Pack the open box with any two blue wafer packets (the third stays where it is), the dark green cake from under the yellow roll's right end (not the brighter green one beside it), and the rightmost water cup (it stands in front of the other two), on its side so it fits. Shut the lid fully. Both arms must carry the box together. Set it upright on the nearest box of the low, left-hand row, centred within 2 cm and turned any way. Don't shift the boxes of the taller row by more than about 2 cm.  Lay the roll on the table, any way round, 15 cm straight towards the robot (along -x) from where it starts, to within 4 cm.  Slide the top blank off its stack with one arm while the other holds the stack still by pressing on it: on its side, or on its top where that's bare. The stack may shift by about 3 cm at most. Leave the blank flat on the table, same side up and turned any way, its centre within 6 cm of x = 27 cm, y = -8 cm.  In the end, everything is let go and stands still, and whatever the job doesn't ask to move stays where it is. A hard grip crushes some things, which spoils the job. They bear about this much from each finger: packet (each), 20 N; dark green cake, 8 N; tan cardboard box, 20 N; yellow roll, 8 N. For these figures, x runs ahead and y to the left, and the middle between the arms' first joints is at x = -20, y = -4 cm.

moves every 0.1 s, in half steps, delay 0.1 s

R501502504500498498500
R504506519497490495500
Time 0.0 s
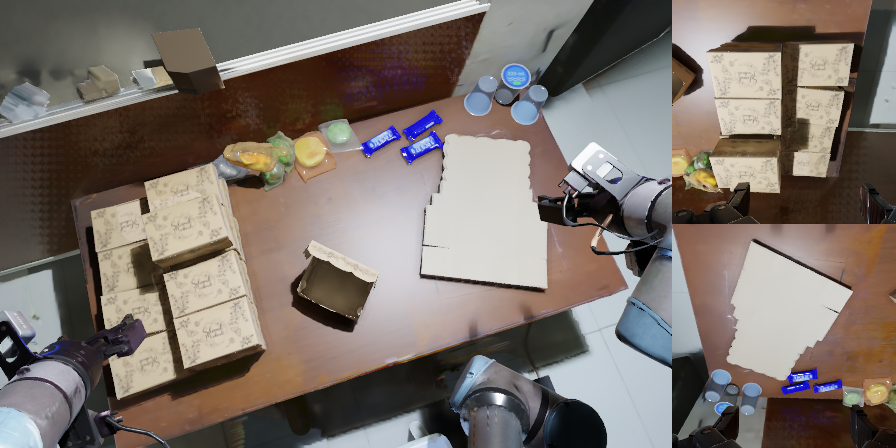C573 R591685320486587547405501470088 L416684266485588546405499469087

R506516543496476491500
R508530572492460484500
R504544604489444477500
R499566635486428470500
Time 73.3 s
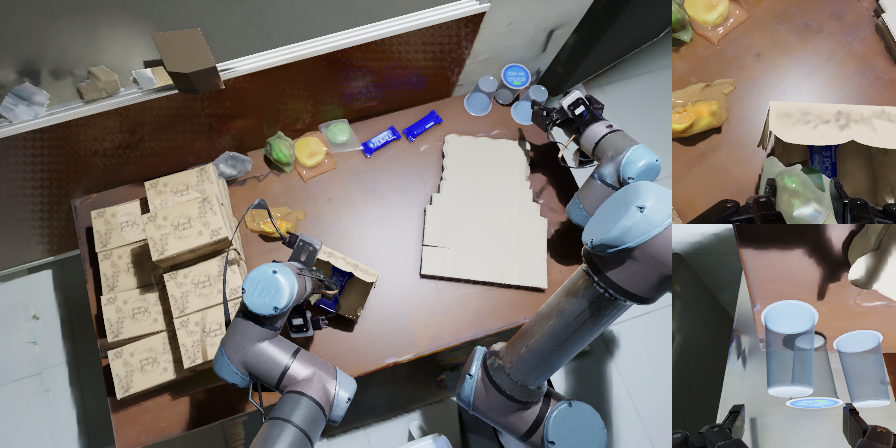C573 R625758408474550583405500470080 L489759299516596524590496457045

L511526515
L507526512
L506524510
L504522507
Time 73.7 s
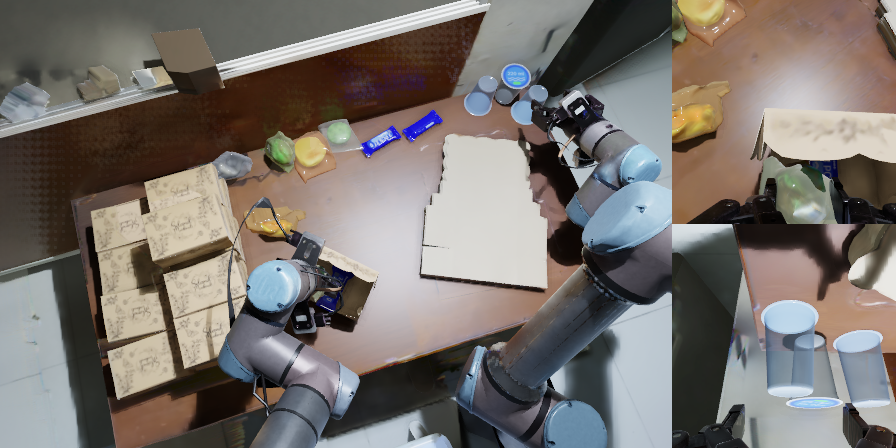C573 R625758408474550583405500470080 L491762301517596524590495457045

L504520507
L503518507
L503518507
L503516505
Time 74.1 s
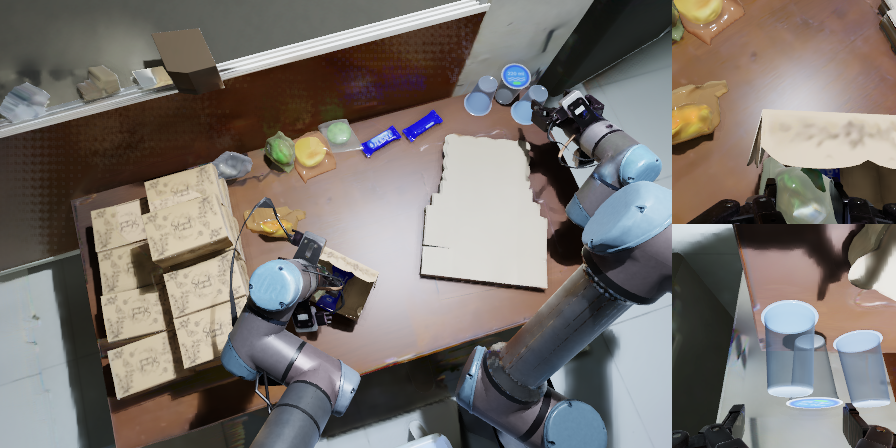C573 R625758408474550583405500470080 L491764302517596524590495457045

L503516505
L501514504
L501512504
L501510504
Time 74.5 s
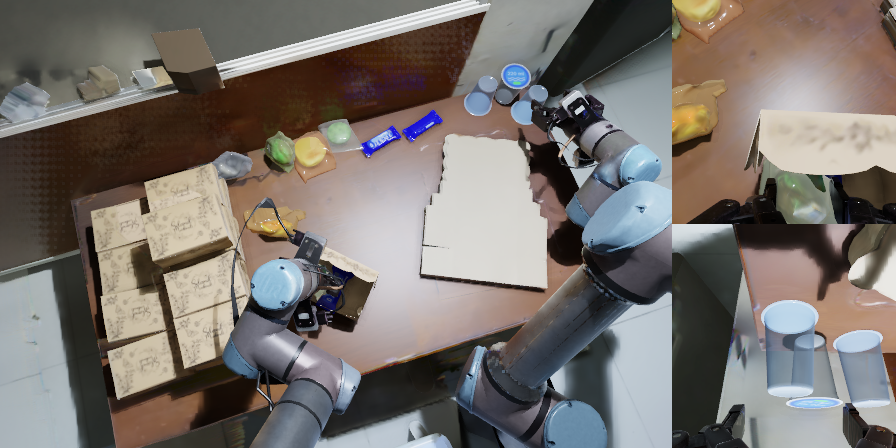C573 R625758408474550583405500470080 L492766302517596524590495457045

L501510502
L501510502
L501510502
L501510502
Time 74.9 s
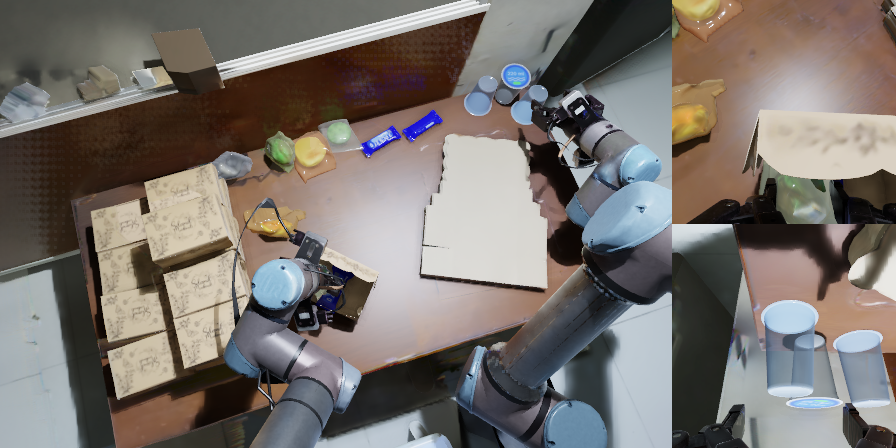C573 R625758408474550583405500470080 L492767302517596524590495457045

L501510504
L501510504
L501510504
L501508504
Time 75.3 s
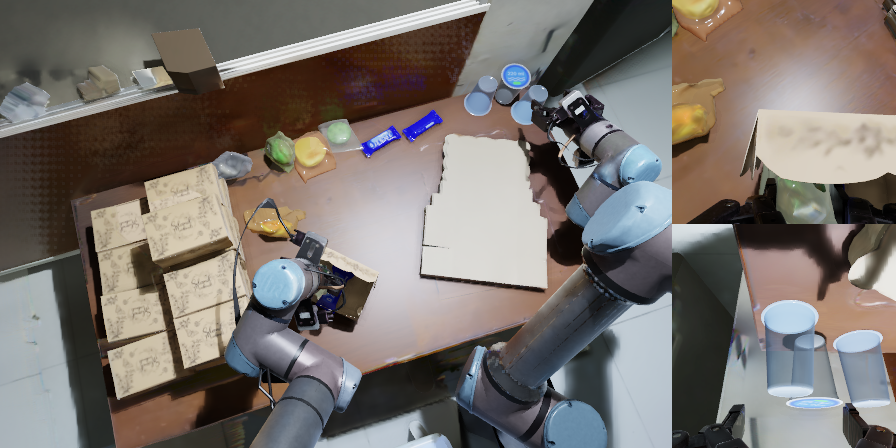C573 R625758408474550583405500470080 L492768303517596524590495457045

L501508502
L501506502
L500504502
L500504502
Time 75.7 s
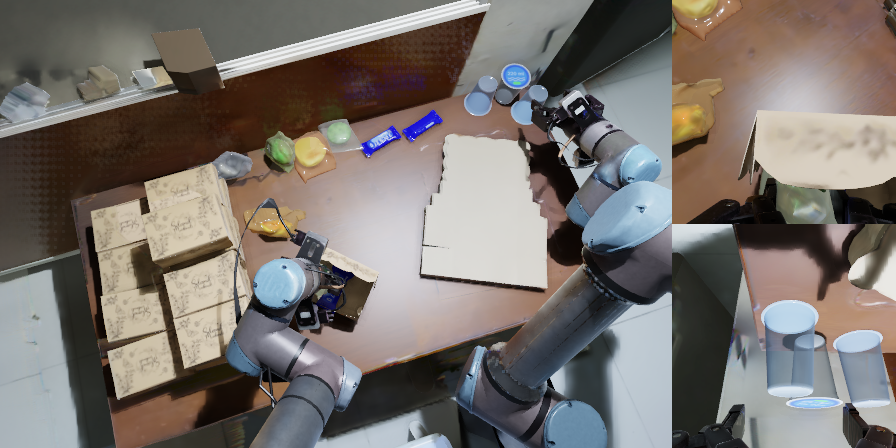C573 R625758408474550583405500470080 L492769303517596524590495457045

hold
hold
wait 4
L500498500500500500507
L500498500500500500507
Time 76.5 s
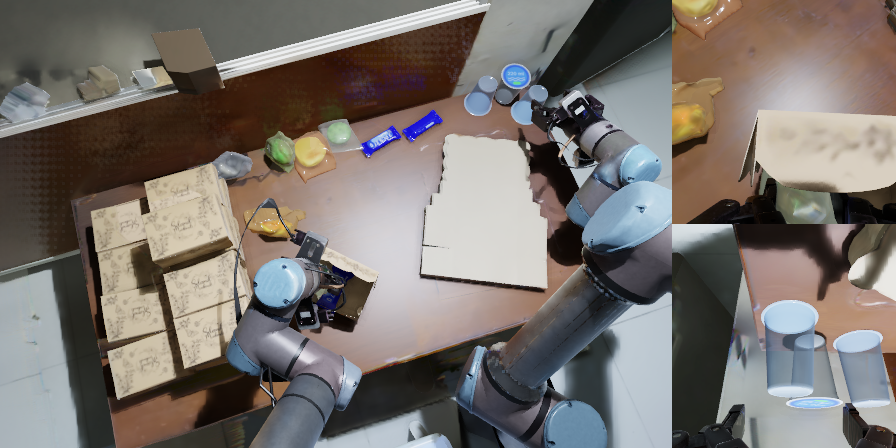C573 R625758408474550583405500470080 L492769303517596524590495457045

L500498500500500500507
L500498500500500500507
hold
hold
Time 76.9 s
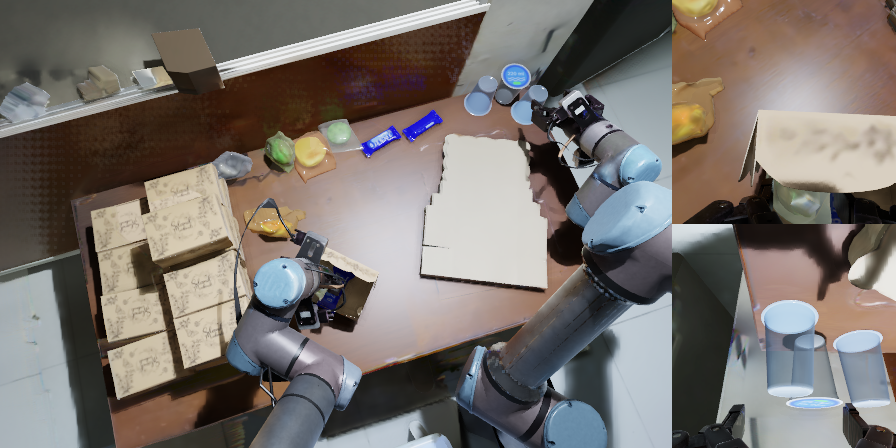C573 R625758408474550583405500470080 L492769303517596524590495457052

hold
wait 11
L494460480500500500493
L486420462501500502493
L478384437501500504493
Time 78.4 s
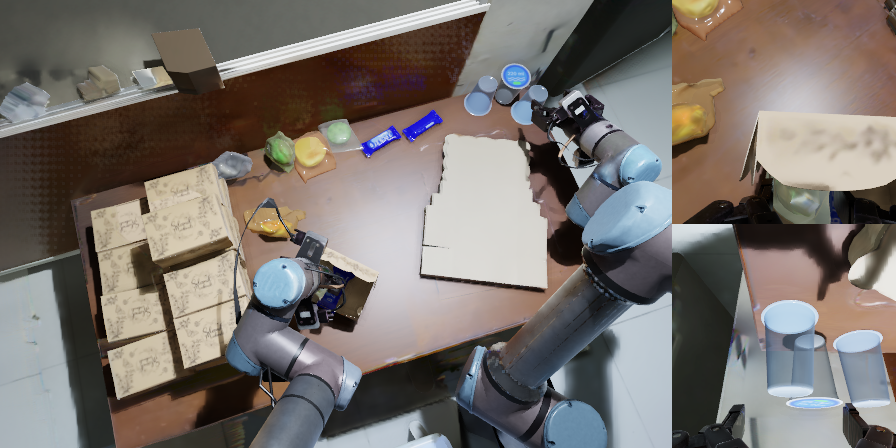C573 R625758408474550583405500470080 L492768303517596524590495457052

L470364419
L463356403503500507500
L459354394504500507500
L466388416503500507500
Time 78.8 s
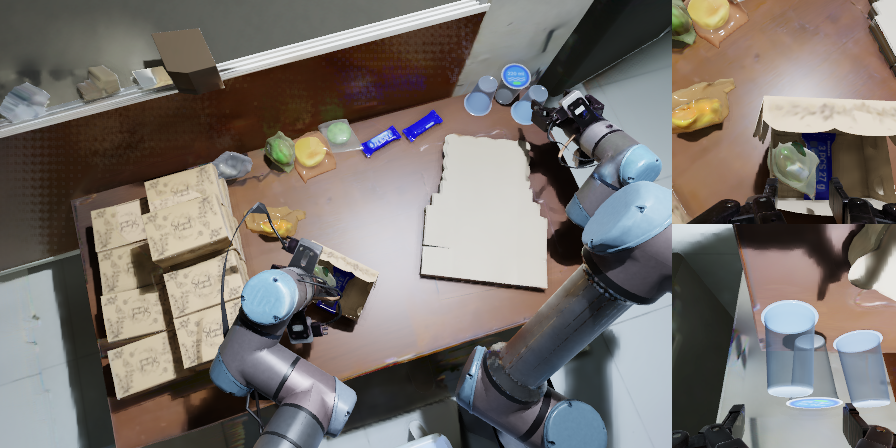C573 R625758408474550583405500470080 L489752294515596525590497457044

L477426441
L486458464
L494480482
L498490491
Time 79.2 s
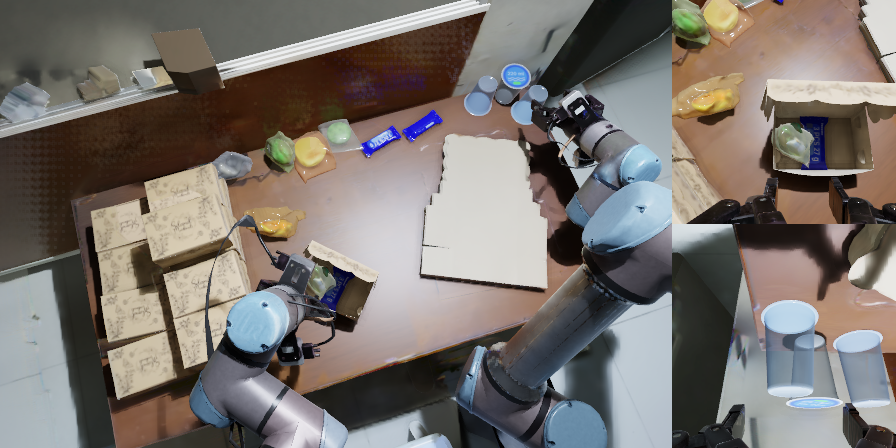C573 R625758408474550583405500470080 L485742286513596526590500457044

L499494496
hold
hold
hold
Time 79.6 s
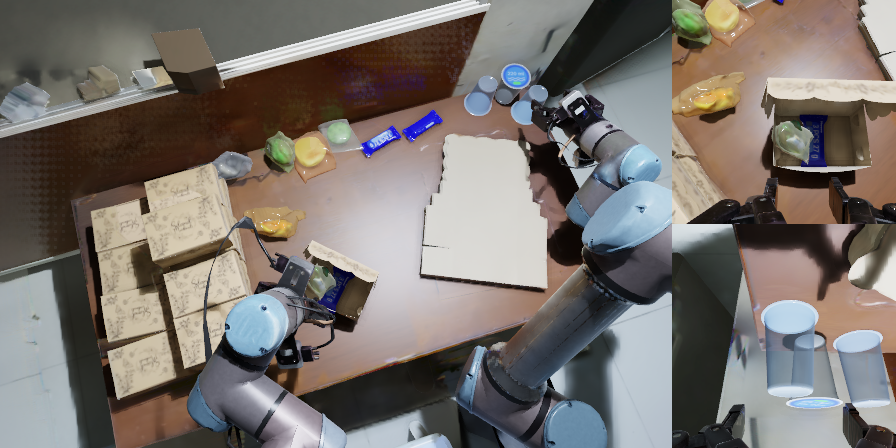C573 R625758408474550583405500470080 L485740285513596526590500457044

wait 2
L493502503
L470498505
L437490508500500502500
L395482510497500503500
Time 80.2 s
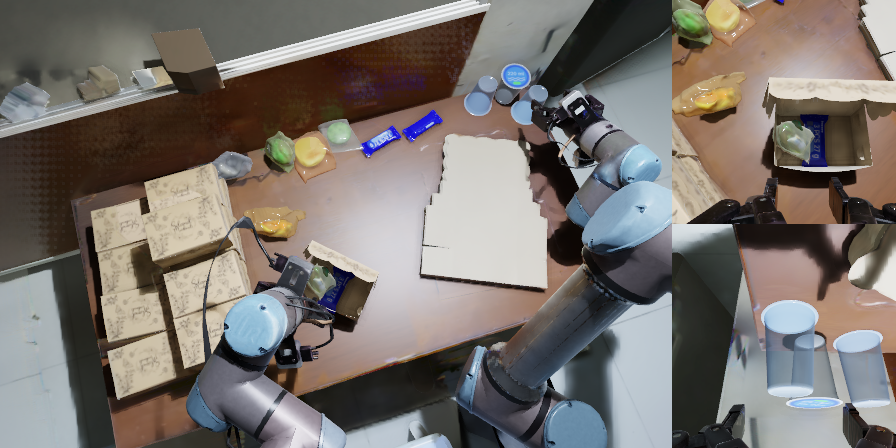C573 R625758408474550583405500470080 L484740285512596526590500457044

L351472506495500505500
L312464497493500504500
L278456483493500504500
L252450462493502503500
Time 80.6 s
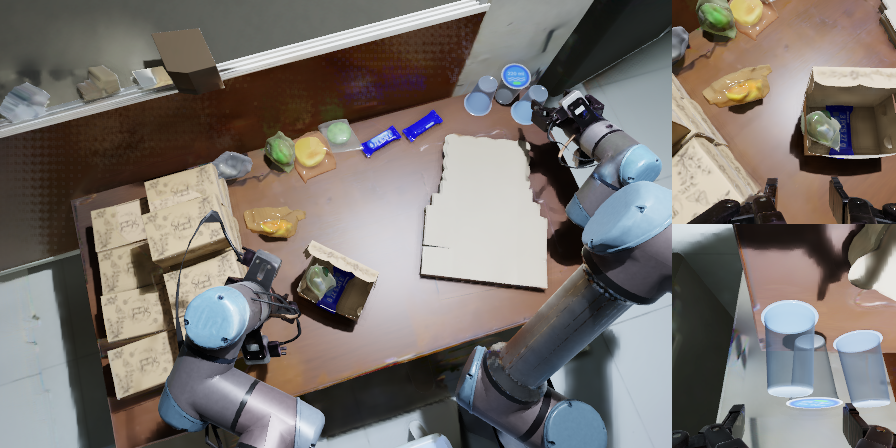C573 R625758408474550583405500470080 L468738286511596524590501457044

L305460462
L295454444
L290450422
L273442397499500498500
